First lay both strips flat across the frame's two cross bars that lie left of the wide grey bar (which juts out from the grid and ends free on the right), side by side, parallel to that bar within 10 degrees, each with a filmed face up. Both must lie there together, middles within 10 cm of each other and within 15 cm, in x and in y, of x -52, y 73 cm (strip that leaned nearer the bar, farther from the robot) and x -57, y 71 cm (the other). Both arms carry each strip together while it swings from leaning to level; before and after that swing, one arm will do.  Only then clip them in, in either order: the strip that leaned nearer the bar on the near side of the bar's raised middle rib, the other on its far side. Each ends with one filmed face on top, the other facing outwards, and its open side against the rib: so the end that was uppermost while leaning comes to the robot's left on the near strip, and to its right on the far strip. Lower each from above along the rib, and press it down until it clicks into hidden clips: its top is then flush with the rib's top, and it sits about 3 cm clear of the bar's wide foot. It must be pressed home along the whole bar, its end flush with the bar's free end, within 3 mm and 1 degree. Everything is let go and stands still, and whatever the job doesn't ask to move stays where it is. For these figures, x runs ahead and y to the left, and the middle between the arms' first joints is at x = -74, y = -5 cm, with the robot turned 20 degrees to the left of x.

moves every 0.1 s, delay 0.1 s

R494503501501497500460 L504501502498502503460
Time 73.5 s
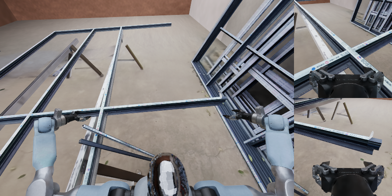C545 R659703403464560571589499546104e654682267 L374700407541557571586501449104e375679274

R488507502503495501460 L509502503497504505460
R481513501505492501460 L515503505496507509460
R476516501506489500472 L518507505494508511471
R474518501507487498484 L522506505494509512483
R473517500507486497493 L523507504495509512493
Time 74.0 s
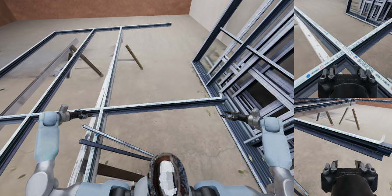C545 R648709404451552570578492562047e654683267 L383701410539570561578511438047e377669279

R472516498507486497500 L524509502495509511500e508474510
R472516497507487496500 L525508501496509511500e509474508
R472516497507487496500 L524506501497507511500
R471514497507487496500 L525506500497507510500
R472515497506488496500 L526508499496508510500
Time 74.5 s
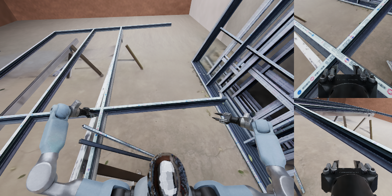C545 R633716403438547563560477576046e653682269 L395705410532580551565520427047e381658284

R471513497506488496500 L524509499497507509500
R472513497506489496500 L525510499497507509500
R472512497505490497500 L524511498496507509500e512477508
R471512497504491498500 L525511498496507509500e513475508
R470512497505491499500 L522511497496506508500
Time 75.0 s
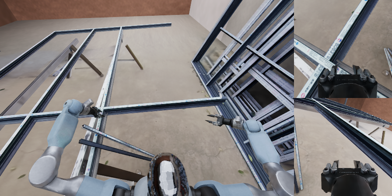C545 R620721402431545556545466583046e653679272 L406709410525586544554525419047e385651287

R470512497504491499500 L523512497497506507500
R471513497503492499500 L523514497496506508500
R470510497503493500500 L523515496496505507500e514481510
R470511496503493500500 L522514496496505507500e516480510
R470510497503493500500 L520515494495505507500
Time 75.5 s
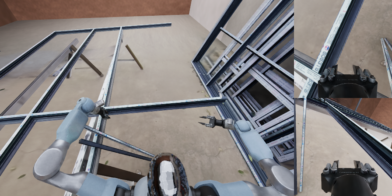C545 R605726401424542549533460585046e652677276 L417714408517592536542527413047e391642292

R470510497502494501500 L521515495496505506500
R470511497501495502500 L521518495496505506500
R470511496501495502500 L520518495495504506500e519483513
R470510496501495502500 L520517494495504506500e521481514
R470510497501495502500 L517518493495504506500
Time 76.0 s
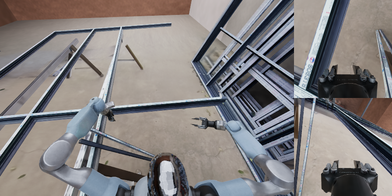C545 R590730400418538543526458587046e651674282 L427721406509595529533525409047e399636298

R470510497500496503500 L517520492495503505500
R470509497500496503500 L517520493495503505500
R470508497500496503500 L518520493496503505500e522486514
R469507497500497504500e498506511 L518520492496503504500e525485514
R470508496500497504500e499508510 L514521490495503505500
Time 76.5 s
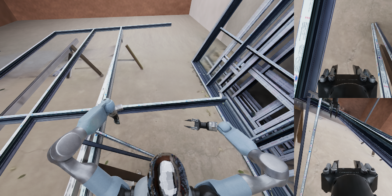C545 R574735399414533538523459588046e649672290 L436732403501598521526520405047e409630306

R470509496499497504500 L513521491495503504500
R469508497499498504500 L515522490495503504500
R469508497499498504500 L515521491496502504500e525490514
R470508496499497504500 L515521490496502503500e528489513
R470507496499498504500e497511512 L510521489496502504500
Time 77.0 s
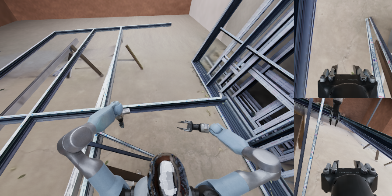C545 R559740398410528534522462590046e647675296 L443741399496599515521515403047e419626312

R470508497498498505500e498514511 L511522488496502503500
R470509496498499505500 L513522488496502503500
R470509497498499505500 L514521488496502503500e528494514
R470508495498498505500 L514521488496502503500e533492514
R470508496498499505500e495513513 L508521488497502504500
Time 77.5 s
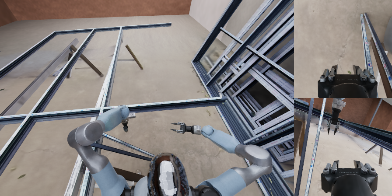C545 R544744397408521532524467591046e645679304 L449751394490599509517511402047e429625318

R470507495498499505500e496517511 L509522487496501503500
R470510495498499504500 L511522486496501503500e521501513
R471510495498499504500 L513521488497502502500e523500512
R471509494498499505500 L510521487497502503500
R471508495498499505500e494520511 L509522486497501503500
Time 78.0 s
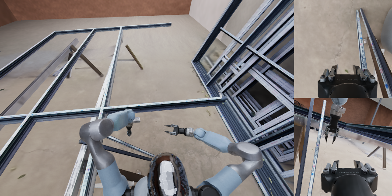C545 R529749395406514530525471592046e641686311 L454761388486599505514507401047e439626324

R470508494498499504500e495523509 L511522485497501502500
R471509495497499504500 L511521485497502502500
R471510493497499504500 L511521486497502502500e516505511
R472509494498499504500 L512521486498501502500e517505511
R472509492499499504500 L509521485498501502500
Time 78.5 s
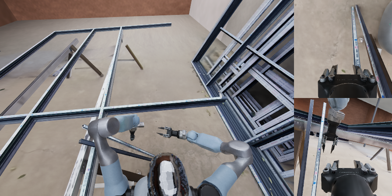C545 R516753393405510528525477594046e637692317 L459771383483598503512505401047e444628329

R472509492499499503500e490518511 L510521484497502502500
R484505494e496514504 L507513490
R486505496500500502500 L506511491
R484506497 L505512491
R482506493499499502500 L507514488498501501500
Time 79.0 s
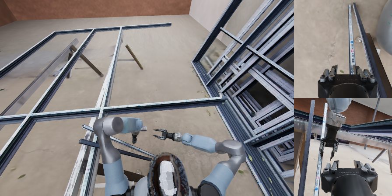C545 R506757390404506528526478594046e634698321 L462778378481598501511503401047e448631332

R491502496 L504508492e510502504
R493502498 L504506495e509501503
R492501499 L502506495
R490502496 L503507494
R492502497 L503507494499501501500
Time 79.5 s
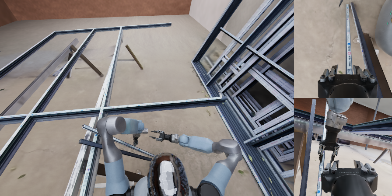C545 R501758388404505527525479594046e631700324 L464781376480598500510502401047e450633334

R493502497 L503506495
R493502498500499501500 L503506495
R493503497 L503506494
R495501498 L502504495
R498499500 L501502496
